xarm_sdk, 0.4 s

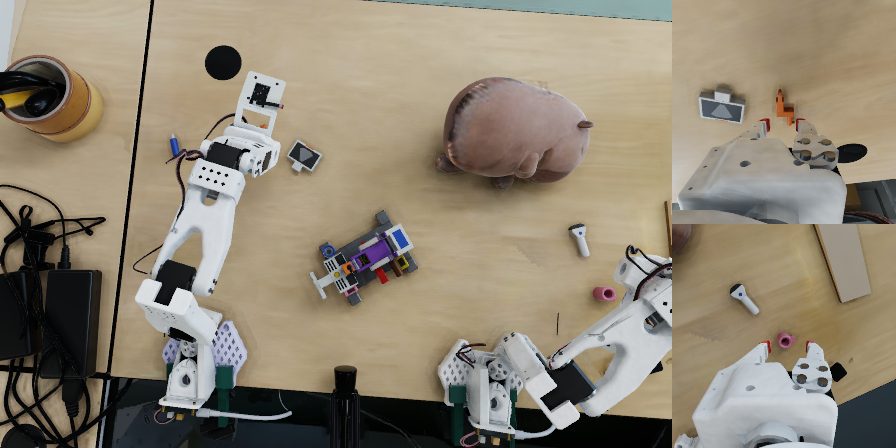R 129 -349 101, 11 -23 -97, -34 -92 18, 34. L 283 139 37, 39 -7 -92, 22 97 2, 24. Camera 101 17 669, 12 1 -99, 7 -100 0
right.set_servo_cartesian([129.3, -349.1, 100.6, 169.4, -10.2, -18.3])
right.set_gripper_position(252)
left.set_servo_cartesian([283.5, 138.9, 37.5, 178.6, 23.0, 166.5])
left.set_gripper_position(177)

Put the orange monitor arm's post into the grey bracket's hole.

right.set_servo_cartesian([70.7, -390.1, 71.7, 174.7, -14.8, -58.0])
right.set_gripper_position(255)
